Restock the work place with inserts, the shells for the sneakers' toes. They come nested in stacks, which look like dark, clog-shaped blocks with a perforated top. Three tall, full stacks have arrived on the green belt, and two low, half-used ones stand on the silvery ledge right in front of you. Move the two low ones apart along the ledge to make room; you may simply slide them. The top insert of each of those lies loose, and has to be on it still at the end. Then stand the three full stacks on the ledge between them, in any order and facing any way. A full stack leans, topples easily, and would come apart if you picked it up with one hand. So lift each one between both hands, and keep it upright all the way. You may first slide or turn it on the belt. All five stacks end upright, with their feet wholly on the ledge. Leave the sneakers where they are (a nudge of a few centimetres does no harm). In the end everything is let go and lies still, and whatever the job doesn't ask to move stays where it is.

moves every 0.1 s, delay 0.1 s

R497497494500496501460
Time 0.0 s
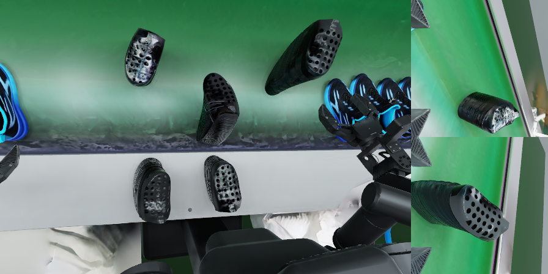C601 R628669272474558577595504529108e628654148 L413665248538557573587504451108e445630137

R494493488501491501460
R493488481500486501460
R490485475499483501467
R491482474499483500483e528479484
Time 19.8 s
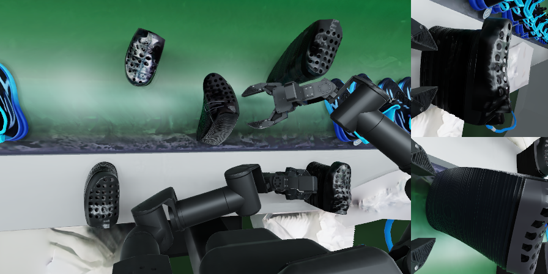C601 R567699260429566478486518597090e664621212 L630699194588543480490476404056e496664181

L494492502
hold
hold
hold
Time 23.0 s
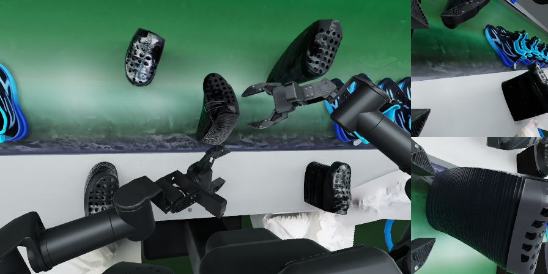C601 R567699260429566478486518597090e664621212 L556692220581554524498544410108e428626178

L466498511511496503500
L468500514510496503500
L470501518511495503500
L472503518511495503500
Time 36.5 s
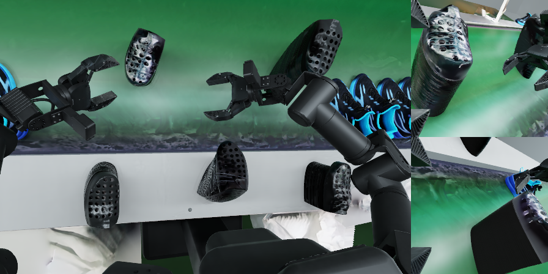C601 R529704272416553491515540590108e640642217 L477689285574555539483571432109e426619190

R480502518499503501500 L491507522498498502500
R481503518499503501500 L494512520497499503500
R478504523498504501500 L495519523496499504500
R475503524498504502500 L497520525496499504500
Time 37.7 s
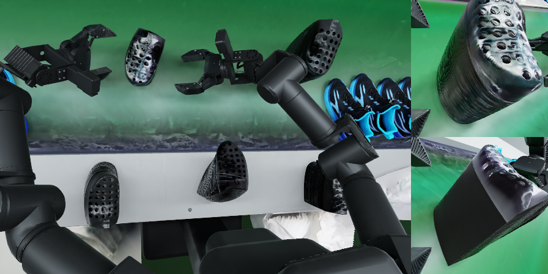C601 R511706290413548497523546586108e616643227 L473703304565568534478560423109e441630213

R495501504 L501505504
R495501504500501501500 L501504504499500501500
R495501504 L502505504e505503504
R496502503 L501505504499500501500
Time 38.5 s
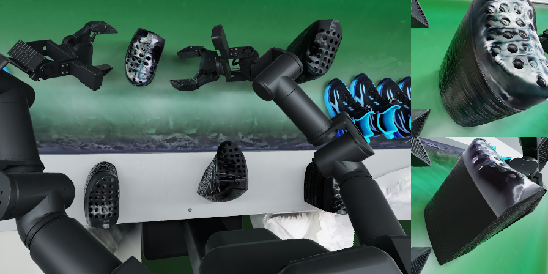C601 R508706292412547498523547585108e612642229 L473705306564570533477558422109e445630217

R501503500
R501503500
hold
hold
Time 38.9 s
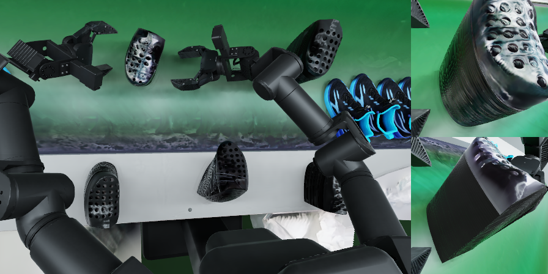C601 R508706293412548498523547585108e612642230 L473705306564570533477558422109e445631217

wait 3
R491502500499501500500 L509504500
R482505500 L517508500499499501500
R477504501 L521507498
R478503504 L520503495
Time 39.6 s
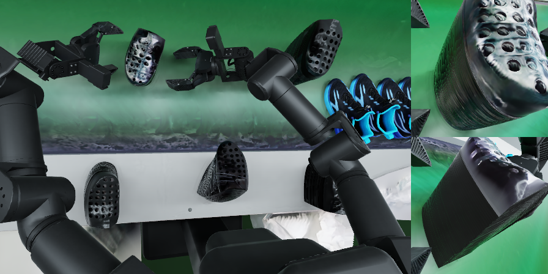C601 R502708292412547498524547585108e607641230 L479708306563571533477557421109e444632214

R484501504 L514501495
R489500503 L510500496
R493499503500500501500 L506499498
R494498501 L506498498501501499500
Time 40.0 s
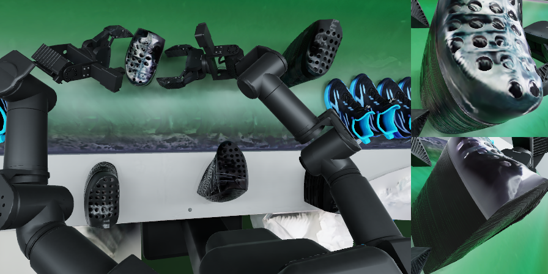C601 R497708294412547498523548585108e601640232 L484708304563571532477557421109e443634210

R495497501e499495505 L506498498
R493494501501500501500e499494506 L509498498500501498500
R493492501502499502500 L512498497500502498500
R490490501501499503500 L516497496501503498500
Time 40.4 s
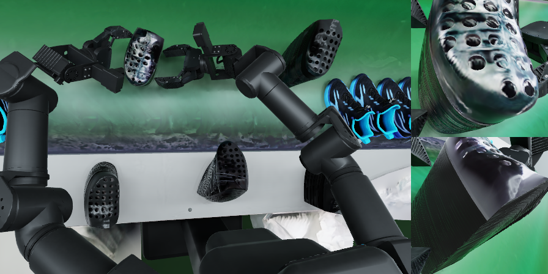C601 R496708294412547498524548585108e600639233 L483708304562571533477557421109e443634209

R488487501501499503500 L518496496501504497500
R485484501502499503500 L519495495501504496500
R485480501502499504500 L521491495501504496500
R484475501502499504500 L522487495501504496500
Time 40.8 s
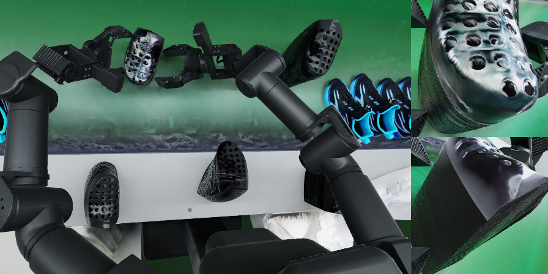C601 R496708294412547498524548584108e601638233 L483708304562571533478556421109e442634209

R485468501502499504500 L523480495502505496500
R485462501502499505500 L523474496502505496500
R485457502502499505500 L523470496502505496500
R486456501502499505500e513490509 L523468495502505495500
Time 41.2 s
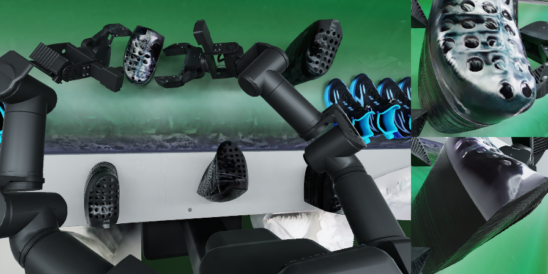C601 R496702294412548498524548584108e604637234 L483702304562572533477556420109e440632207

R486457501503499505500e511489509 L523470495502505495500
R487462500503498504500 L523474494502505496500
R486471499502498504500 L522483493501505496500e501504496
R485477499502498505500 L522490494501505496500e504506499
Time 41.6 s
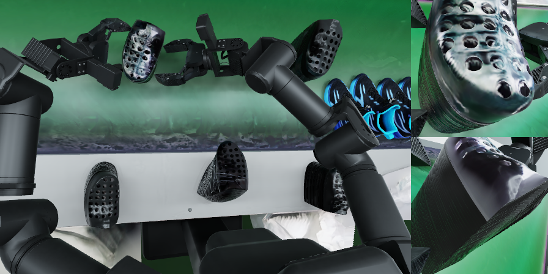C601 R496695294412547498524548584108e608635236 L483694304562571533477556421109e437630205

R486480500502499505500 L523494495502505496500
R486480500502499505500 L523494494502505496500
R486480499502499505500 L523494494501505496500
R486480499502499505500 L523494494501505496500
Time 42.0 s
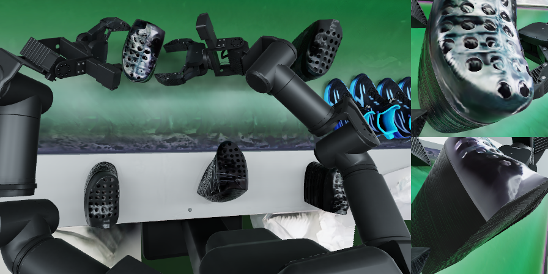C601 R496695294412548498524548584108e608635236 L483694304562571533478557421109e437631204

R486480499502499505500 L523494494501505496500
R486480499502499505500 L522494494501505496500
R486480499502498505500 L522494494501504496500
R485480500501498505500 L522494495502504496500
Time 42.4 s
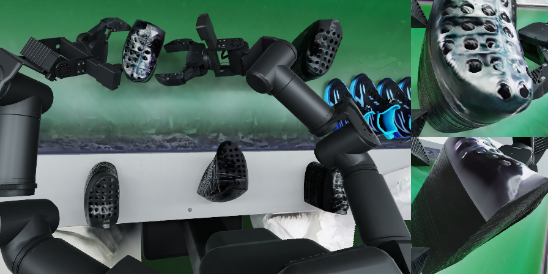C601 R497695294412548498524548585108e609635236 L484694304562571533477556421109e437631204

R485480500502499505500 L522494495502505496500
R484479500502499505500 L521494495501505496500
R484479499502499505500 L521494494501505496500
R485480499502499505500 L521494494501505496500
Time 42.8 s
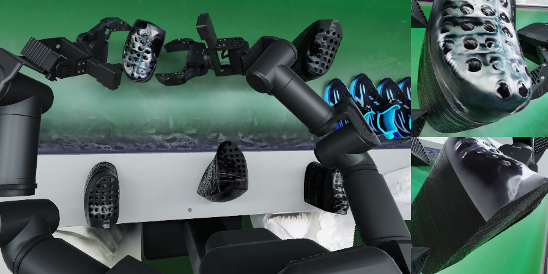C601 R497695294412548498524548585108e608635236 L484694304562571533478557421109e437631204

R485479499502499505500 L521494494501505496500
R485479499501498505500 L522495494501505496500
R485480498501498505500 L522495494501504496500
R485480499502499505500 L521495494501504496500
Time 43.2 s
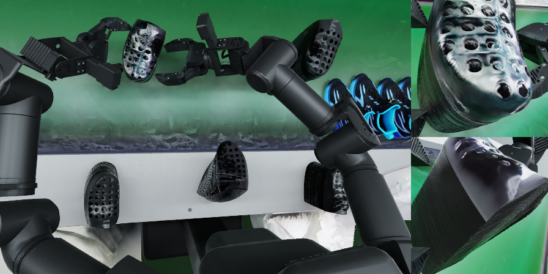C601 R497695294412548498524548584108e608635236 L484694305563571533478557421109e437631204

R484480499502499505500 L521495494501504496500
R484480498502499505500 L521494494501505497500
R484479499502499505500 L521494494502505497500
R484479499502498505500 L521494494502505496500
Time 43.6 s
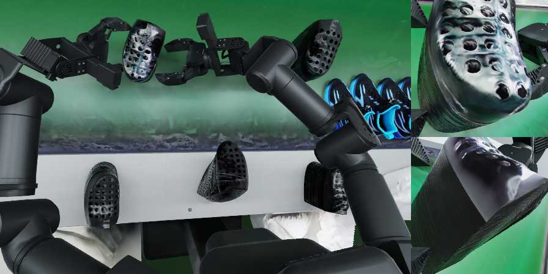C601 R497695294412548499525548584108e608635236 L484694305562571533478557421109e437631204

R485479499502498505500 L521494494501505496500
R484479499502499505500 L521494494501505496500
R484479499502499505500 L521495494501504496500
R485480498501499505500 L521495494501504496500
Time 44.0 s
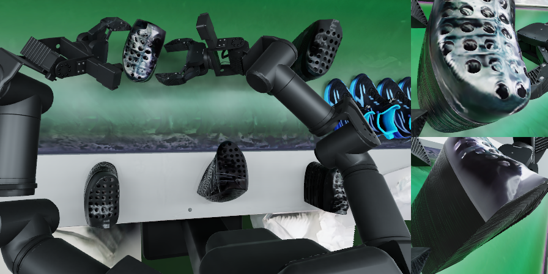C601 R497695294412548499524547585108e608635236 L484694305562571533478557421109e437631204

R485480498501498505500 L521495494501505496500
R484479499502498505500 L521495494501505496500
R484479499502499505500 L521495494501504497500
R484480499502499505500 L521495494501504497500
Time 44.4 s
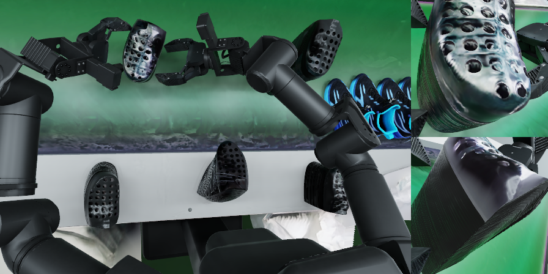C601 R497695294412548498525548584108e608635236 L484694305562571533478557421109e437631204

R484479498502498505500 L521495494502505496500
R484479498502498505500 L521494494502505496500
R484479498501499505500 L521495494501505496500
R484479499501499505500 L521495494501505497500
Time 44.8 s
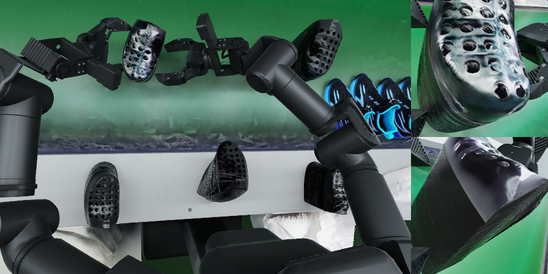C601 R497695294412548498525548584108e608635236 L484694304562571533478557421109e437631204

R484479499502498505500 L521495494501505497500
R487479496502496505500 L524494490501502496500
R490479493502493505500 L527495487501500496500
R495480487502488505500 L532494478501496495500
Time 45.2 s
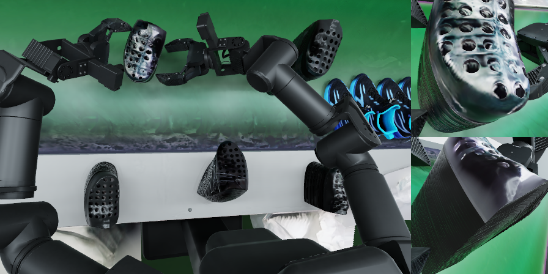C601 R498695293413548495522548585108e609635236 L485694303561571535480557420109e436631201

R497480483501485505500 L535493473500493494500
R500500500500500500500 L500500500500500500500
R500500500500500500500 L500500500500500500500
R494493499500496502500 L497498503500495500500
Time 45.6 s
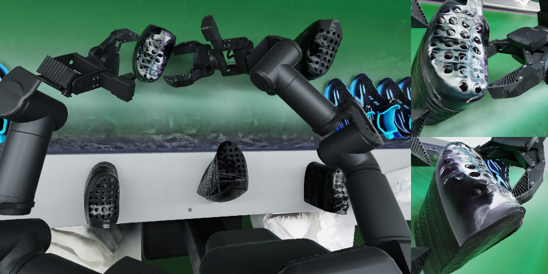C601 R501698292414550493521549585108e610634236 L487694301559570540487557419109e433630195

R500502503 L509497493
R497499501e497499501 L503501497
R497498499 L503500498
R497498499 L503500498
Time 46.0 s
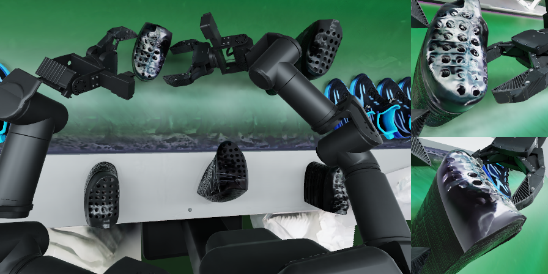C601 R502699293414551492521548585108e609633237 L488694300559570540488557419109e433630194

R498498499 L500500499
R498498499 L497500500
R500499500 L493503503
R502501500 L489505506501501500500
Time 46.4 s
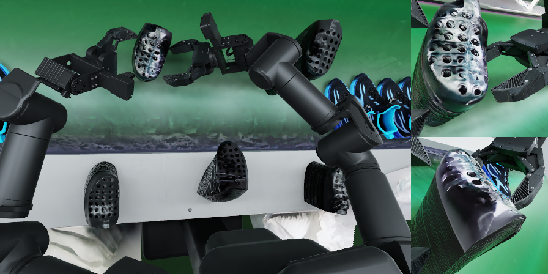C601 R502699293414550492520548585108e609634237 L488694300560569540488557419109e434630196

R507508503502502501500 L487513511503503500500
R511514506504503502500 L487519515504504500500
R510514503502502501500 L490514513
R506512504501502501500 L492510513502500500500
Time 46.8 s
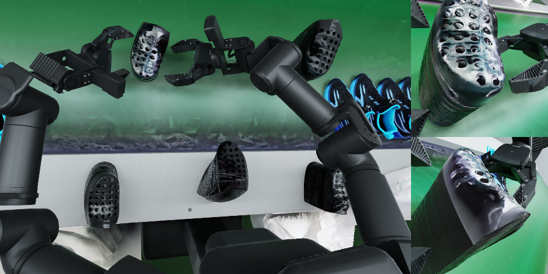C601 R504702295412548496521546586108e610636235 L484700303563568539484560422109e438633201

R504510506502502501500 L493510512503502500500
R503511504501502501500 L494511511
R502509503 L494508511501501500500
R502508502501501501500 L495506509502501499500
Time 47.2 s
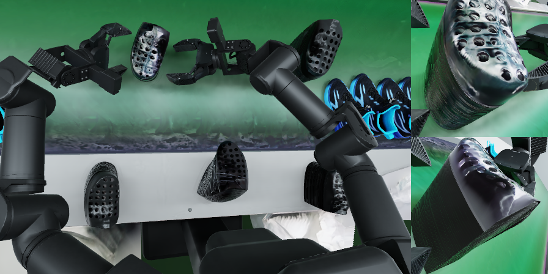C601 R505704297411546498522544587108e609637234 L483704306564566538481562424109e442634207

R502505502 L495504507
R502506501e500498502 L496504505
R501505502501500500500e499497503 L499504505501500500500
R502506503 L500505505501501500500
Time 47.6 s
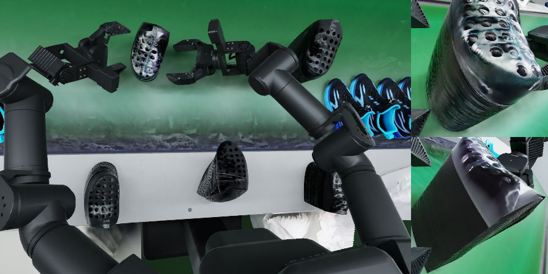C601 R505706297411545500521543588108e608637234 L483706308565565539481564425109e445635212

R502505502501501500500 L499505505
R502504502 L498504506501500500500
R502504501 L498502504
R502503500 L498500503
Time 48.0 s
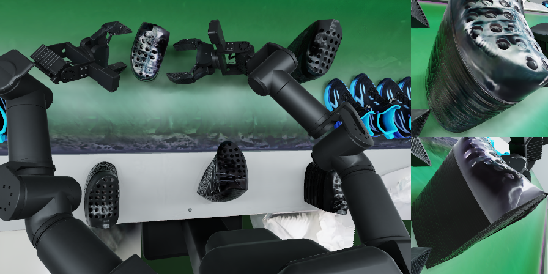C601 R505707298411545501522542588108e607637234 L483708309566565538480564426109e447634215

L498499502
L498499502
R501502500 L497499502
R501502501 L497500502
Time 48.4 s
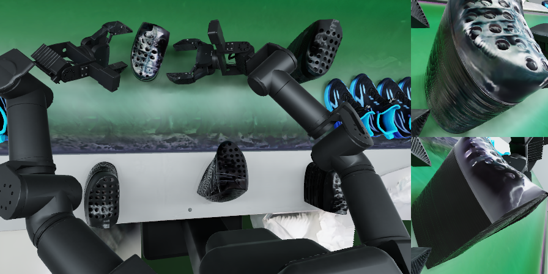C601 R505707298411545501522542588108e607637234 L483708309566565538480564426109e447634215

R501501501 L497500502
L498500502
L499499501
hold
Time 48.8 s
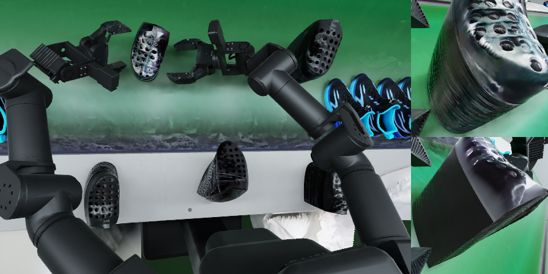C601 R505707298411545501522542588108e607637234 L482708309566565539480564426109e447634216

hold
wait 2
R499502501502499497500 L502500501502500500500
R498503502504497494500 L504499501504500499500
R496500501505496493500 L506499500504500498500
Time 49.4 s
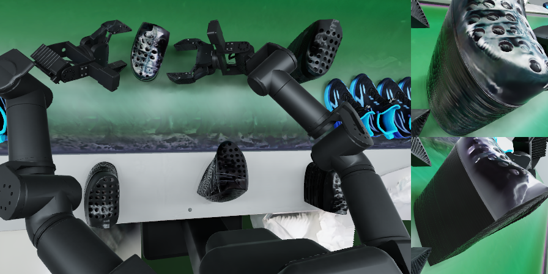C601 R505709299413549501523539589108e606636235 L483707310566563541481567428109e447635215

R495499502505496493500 L506500499504500498500
R493500502503497496500 L507500497
R491499503 L508500496
R493499501 L509499497
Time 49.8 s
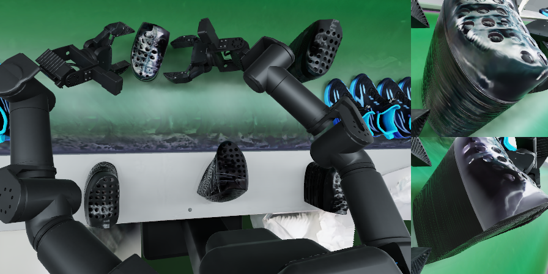C601 R502708299416554500522534591108e604634237 L486707309567560543482570431109e446636212

R493497500 L509499497
R493496500500500501500 L509499496500502499500
R491493500501499502500 L512499495500503499500
R489491500501499503500 L515498496500503498500
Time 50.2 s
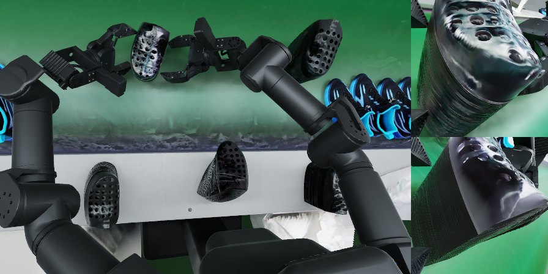C601 R501708299416554499521534591108e602634237 L487707309567561543482569430109e446636211

R486489499501499503500 L518497495501504498500
R483486499501499504500 L521496494501504497500
R481483498502499504500 L524495494501505497500
R480481498502498504500 L526493493501505496500
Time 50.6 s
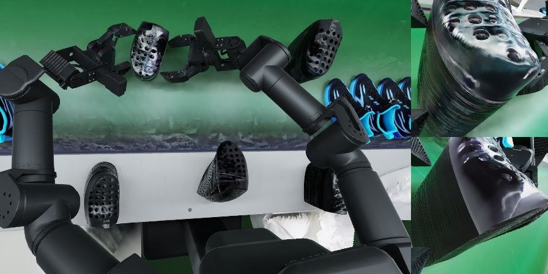C601 R501708300416554500522535591108e601634237 L487707309566561544482570430109e445636210

R479479498502498505500 L527492493501506496500
R479476498502498505500 L528489492501506496500
R479474497502498505500 L528487492501506496500
R479471498502498506500 L528484493502506495500
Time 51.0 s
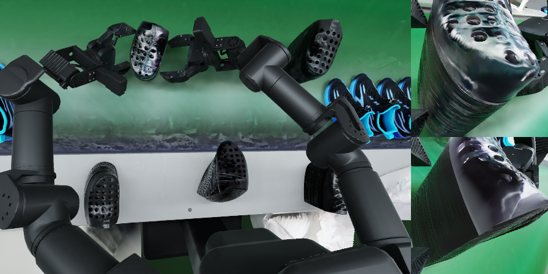C601 R501708299416555500522534591108e602633237 L487707309566562543482569430109e445636210

R479470498502498506500e502491506 L528483493502506495500
R479470498501498506500e501491507 L528484493502506495500
R480472498503497505500 L529485493502506495500
R480475497502497505500 L528489492501506496500
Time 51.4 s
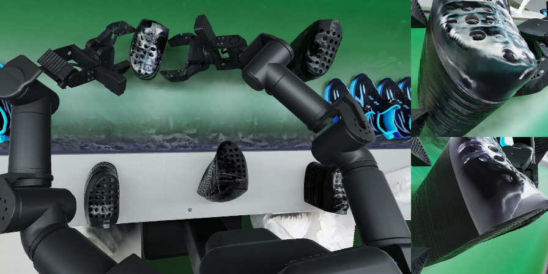C601 R501705300416554500522535591108e603632238 L487704309566561544482569430109e444636208

R479477496502497505500 L528491492501507496500
R479477496502498506500 L528492492502507496500
R479478496502498506500 L527493492502506496500
R479479496501497506500 L528493491501506496500
